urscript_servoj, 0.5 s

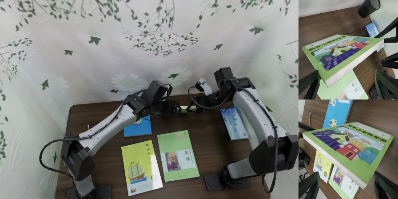R joints 4 86 80 -71 -38 -11, 291 -196 209, 13 63 -77, 38 -75 -55, 81. L joints -50 106 99 -41 11 -34, 295 -88 216, 26 -62 -74, -43 -76 49, 84. Camera -87 30 919, 53 -3 -85, -9 -100 -2
servoj([0.0705, 1.5086, 1.3917, -1.2328, -0.6598, -0.1927]) # right
rq_move(46) # right
servoj([-0.8746, 1.8555, 1.7225, -0.7157, 0.2004, -0.5869]) # left
rq_move(36) # left

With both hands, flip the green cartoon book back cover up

servoj([0.1104, 1.1634, 1.0302, -0.8023, -0.7234, -0.1959]) # right
rq_move(48) # right
servoj([-0.9957, 1.6788, 1.4351, -0.3948, 0.0727, -0.4746]) # left
rq_move(39) # left
